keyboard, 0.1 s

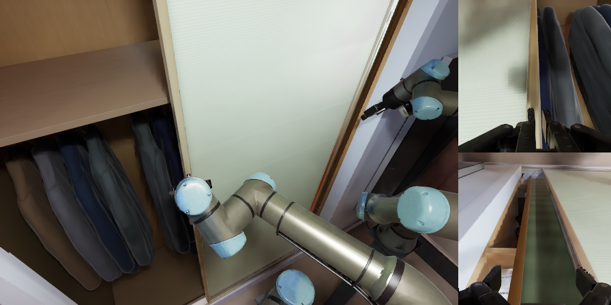R 612 645 921, -23 88 41, -88 0 -48, 88. L -130 649 527, -19 72 67, -96 1 -29, 12. Camera 2063, 0 69 73, 100 0 0

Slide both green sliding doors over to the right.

L> a3 r1 s1 i1 e1 x9
